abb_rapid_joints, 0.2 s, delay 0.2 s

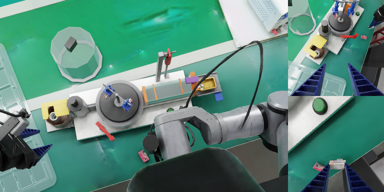R joints -44 -33 66 -123 -43 99 38, 195 -65 48, 4 -3 -100, -65 -76 0, 36. L joints -28 101 -45 -115 131 40 149, 311 244 192, 17 -62 -77, -88 -45 17, 52. Camera 138 21 1119, 22 -7 -97, -29 -96 0
T_ROB_R: MoveAbsJ [-44.3,-33.1,65.7,-122.6,-43.5,98.9,38.1], vmax, fine, tool0;
T_ROB_R: g_MoveTo 35.5;
T_ROB_L: MoveAbsJ [-28.0,100.6,-45.3,-114.6,131.3,39.5,149.2], vmax, fine, tool0;
T_ROB_L: g_MoveTo 52.2;

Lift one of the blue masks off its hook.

T_ROB_R: MoveAbsJ [-37.8,-27.7,61.5,-118.4,-36.6,101.5,65.5], vmax, fine, tool0;
T_ROB_R: g_MoveTo 0.0;
T_ROB_L: g_MoveTo 52.4;
